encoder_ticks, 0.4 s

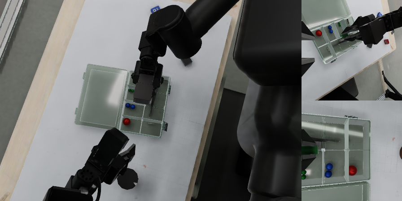R joints -15 -31 62 -105 27 45 55, 267 -39 48, -4 34 -94, 99 13 1, 14. L joints -91 63 -133 -113 30 -3 -36, 268 145 194, -22 -60 -77, -94 34 0, 31. Camera 176 216 1103, 7 -22 -97, -96 -29 0
1872,1699,2751,855,2359,2556,2679,14,1013,2763,532,764,2386,2019,1640,31

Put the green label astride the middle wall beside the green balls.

1873,1700,2752,861,2359,2554,2679,50,1013,2763,533,764,2386,2019,1640,32
